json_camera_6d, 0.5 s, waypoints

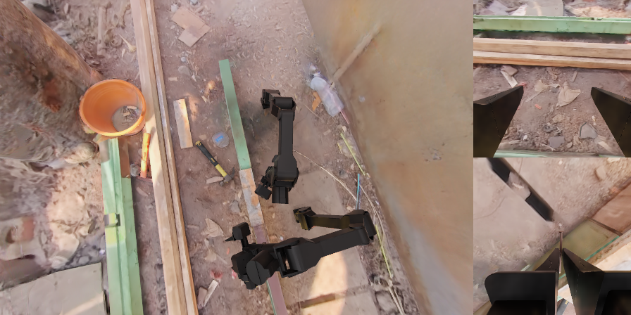R 136 92 819, -10 19 98, -51 83 -21, 3. L -18 332 629, -74 31 60, -26 -95 18, 86. Camera 957, 0 -17 -98
{"right": {"position": [0.136, 0.092, 0.819], "rotation": [0.853, 0.521, -0.015, -0.512, 0.832, -0.214], "gripper": 0.003}, "left": {"position": [-0.018, 0.332, 0.629], "rotation": [-0.624, 0.023, -0.781, -0.255, -0.951, 0.176], "gripper": 0.086}}

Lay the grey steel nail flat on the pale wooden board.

{"right": {"position": [0.064, 0.097, 0.793], "rotation": [0.264, 0.931, -0.253, -0.964, 0.244, -0.107], "gripper": 0.000}, "left": {"position": [-0.017, 0.332, 0.629], "rotation": [-0.623, 0.023, -0.782, -0.256, -0.950, 0.176], "gripper": 0.086}}
